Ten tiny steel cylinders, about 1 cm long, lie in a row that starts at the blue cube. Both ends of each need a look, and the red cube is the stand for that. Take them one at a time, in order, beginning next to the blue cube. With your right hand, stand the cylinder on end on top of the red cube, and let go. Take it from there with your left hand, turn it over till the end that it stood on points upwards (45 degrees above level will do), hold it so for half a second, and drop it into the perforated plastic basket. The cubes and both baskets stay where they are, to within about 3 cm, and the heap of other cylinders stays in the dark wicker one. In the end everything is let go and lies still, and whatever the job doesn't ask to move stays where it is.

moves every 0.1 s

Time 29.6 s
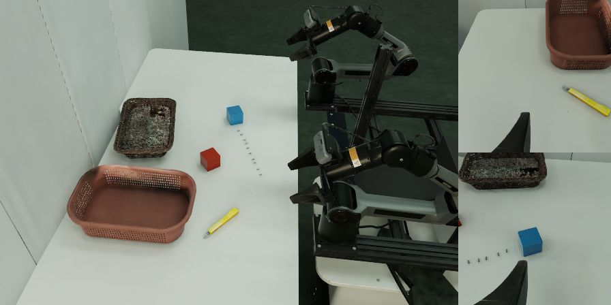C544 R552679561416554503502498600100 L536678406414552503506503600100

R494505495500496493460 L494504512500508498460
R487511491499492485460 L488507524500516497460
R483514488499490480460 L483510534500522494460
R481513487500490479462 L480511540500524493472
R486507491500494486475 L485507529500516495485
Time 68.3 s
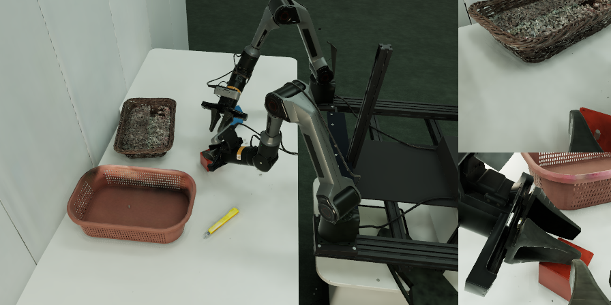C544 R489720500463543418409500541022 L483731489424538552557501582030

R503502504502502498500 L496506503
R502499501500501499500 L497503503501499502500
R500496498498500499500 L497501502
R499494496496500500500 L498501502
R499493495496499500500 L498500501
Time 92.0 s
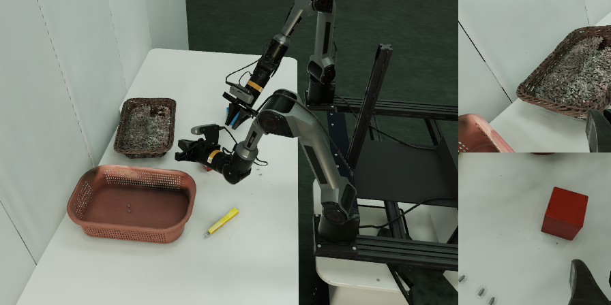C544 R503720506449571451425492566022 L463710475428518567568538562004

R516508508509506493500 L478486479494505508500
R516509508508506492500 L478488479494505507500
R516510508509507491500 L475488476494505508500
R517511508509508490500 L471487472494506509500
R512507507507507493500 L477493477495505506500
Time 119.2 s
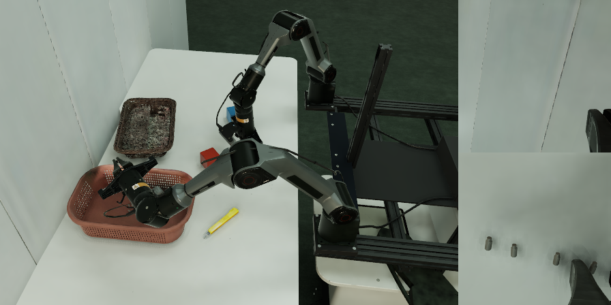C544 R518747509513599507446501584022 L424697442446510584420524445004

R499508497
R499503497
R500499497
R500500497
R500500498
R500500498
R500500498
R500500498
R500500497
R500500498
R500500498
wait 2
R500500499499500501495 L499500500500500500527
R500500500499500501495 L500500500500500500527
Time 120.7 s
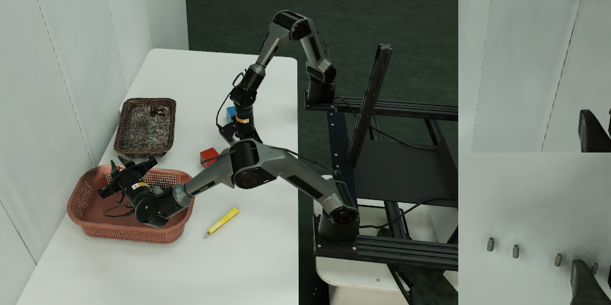C544 R518747509512599507446501584019 L424696442446509583420524445022

R500501501500500501495 L500500500500500500515
R501501501500500500495
R501501501500500500495
R502501501500500500495
R502502501500500500495 L500501500513498480500
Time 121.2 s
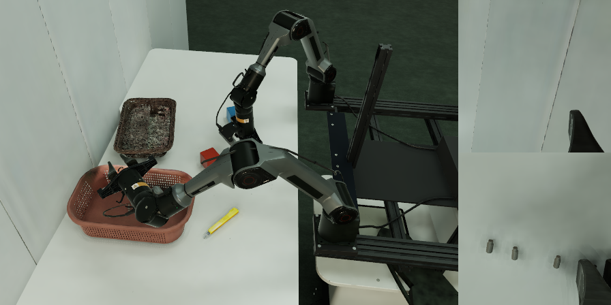C544 R518747509511599507446500584011 L424696442446509583420525445030

R502502501500500500495 L500501500526497460500
R502502501500500499495 L500501500536495445500
R503502501500501499495 L500501500540495439500
R503503501 L500502500541495438500
R503503501 L500502499541495438500
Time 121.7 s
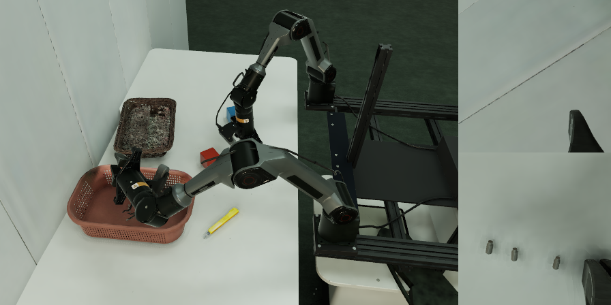C544 R517747509511599507445500584003 L424696442445509583469590470030

R503500501 L500502499541495438500
R503497501500500499508 L500503499541495437500
R501487500497498505500 L500503499542495437500
R498478499494495512500 L500503499542495437500
R494474496491492518500 L503499501535493453500
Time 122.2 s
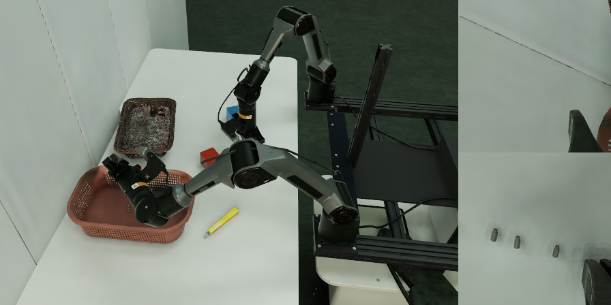C544 R518743509504600503443499582004 L424696442444508583549584525030

R490475495489490521500 L507495503529491469500
R487478494489490521500 L516493508523489480500
R485478493488490521500 L522492514520488483500
R484479491488491519500 L530494520518489483500
R484480490488492518500 L535497522515491483500
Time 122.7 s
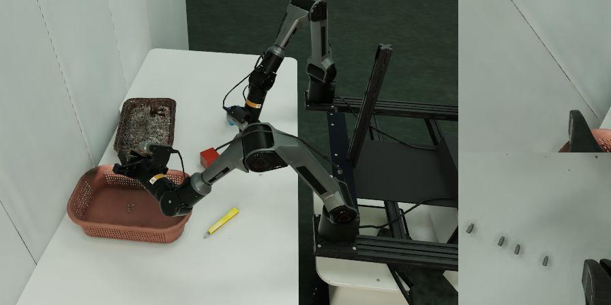C544 R513735506477596486432494573004 L432692446433501574562555556030

R486485493490494514500 L530499518511493486500
R486486494491495513500 L531502518509494488500
R485487494491496512500 L533505519509495488500
R483486494490496513500 L537506521508495487500
R486489496492498509500 L528506516506497490500
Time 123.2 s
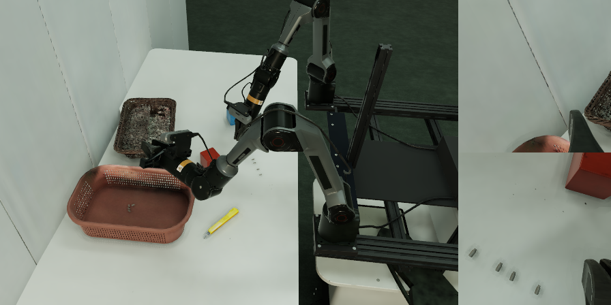C544 R507731502463588472427490567004 L446691454427503568564537567030

R486489495492497509500 L529507516505498490500
R484488494491497510500 L532509518505498490500
R482487493490495511500 L538512522505498488500
R485489495492496509500 L530510518504499491500
R485492494491496508500 L530512517503499491500
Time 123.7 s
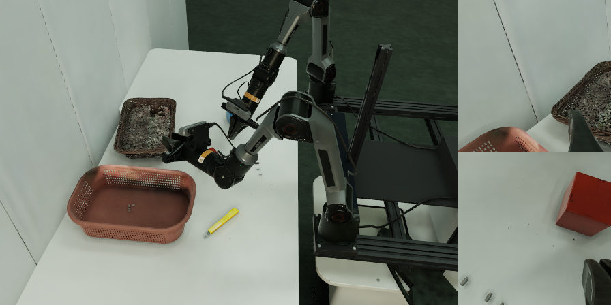C544 R502727499454579459424488564004 L458692461426507566566524571030

R484494493490496508500 L533514518502499491500
R482495492489495509500 L538516521502500489500
R486496494491496507500 L530514516501500491500
R486496493491496506500 L529516515501500491500
R485497492490495506500 L532519517501501490500
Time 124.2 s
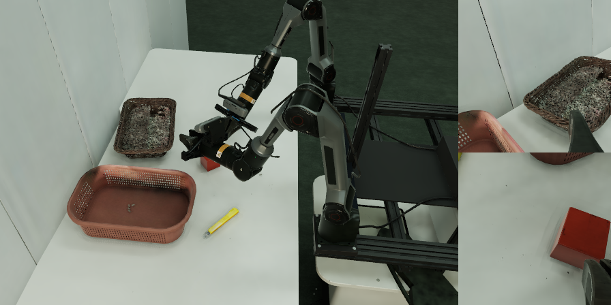C544 R496725495450568446421489560004 L471696469426514566567515572030

R482497491488494507500 L537522520500501489500
R484495493490496506500 L528518514500501492500
R483495492488495506500 L526520513499500492500
R481496490486494506500 L528524515498500491500
R481496491486494506500 L528526515498501490500
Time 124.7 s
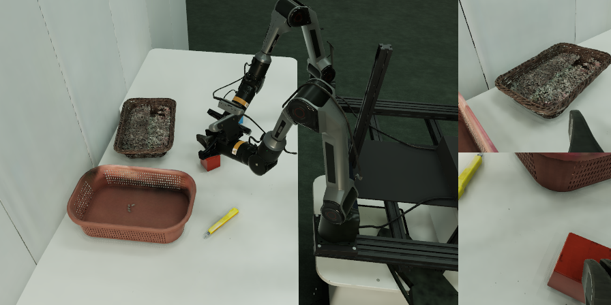C544 R490726491451555432416492554004 L482702476428521566569507572030

R483497490485494506500 L528533514497500489500
R484498490484493505500 L527539514495499488500
R488498494488495504500 L521534509496499490500
R490499495488495503500 L518534507495499491500
R491500495488495503500 L516536506494498491500
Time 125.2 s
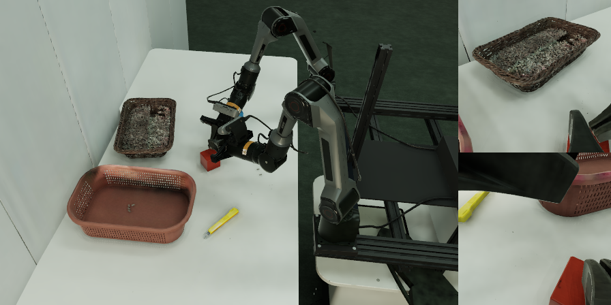C544 R486727488455540420412496547004 L490712481430531564568502573030

R491499497490496502500 L513530504495499492500
R493499498491496502500 L510529503495498493500
R494499498491497502500 L508528503496498494500
R494498499492498502500 L507523503496499495500
R495498500493498501500 L505520503497499496500
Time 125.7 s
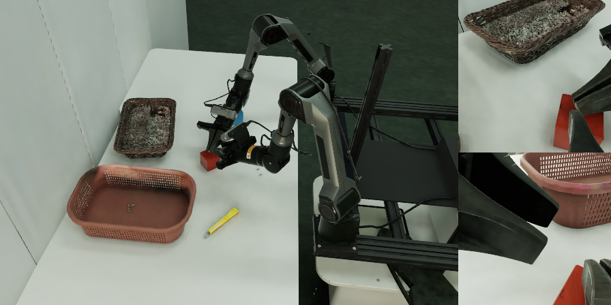C544 R485729486460530414409500542004 L493721481430540560565501576030

R495498500494498501500 L503518503497499497500
R495498501495499501500 L503515502497499497500
R495498502496500501500 L503512502498499498500
R495498502496500501500 L504511502
R495500503497500501500 L504510502
